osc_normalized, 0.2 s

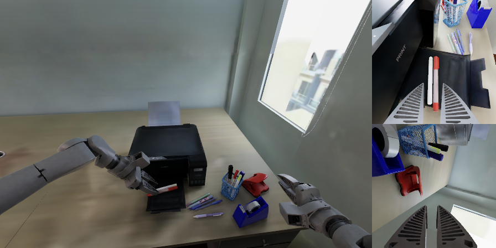R 459 -370 166, 92 -6 -38, 38 21 90, 24. L 497 167 64, 16 -53 -84, -95 -30 0, 39. Base. Camera 46 28 675, 86 -1 -51, -1 -100 0

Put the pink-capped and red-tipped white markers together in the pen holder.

[0.000, 0.000, 0.000, 0.000, 0.000, 0.000, 0.60, 0.002, -0.006, -0.049, 0.000, 0.000, 0.000, 0.33, 0.000, 0.000, 0.000]
